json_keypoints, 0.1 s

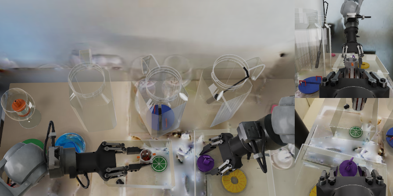R 331 -196 19, -10 49 -87, 98 20 0, 54. L 329 -39 99, 10 -98 -17, -100 -10 0, 31. Camera 115 -36 962, 40 -1 -92, -2 -100 0
{"right": {"points": [342.9, -255.1, 123.1, 294.3, -203.9, 19.3, 366.8, -188.8, 19.3]}, "left": {"points": [316.9, 78.4, 119.0, 303.3, -41.9, 98.9, 354.3, -36.8, 98.9]}}

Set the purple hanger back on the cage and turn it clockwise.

{"right": {"points": [343.7, -255.0, 122.6, 305.3, -201.5, 18.8, 357.5, -190.5, 18.8]}, "left": {"points": [316.8, 78.4, 118.8, 309.7, -41.2, 98.7, 347.8, -37.4, 98.8]}}
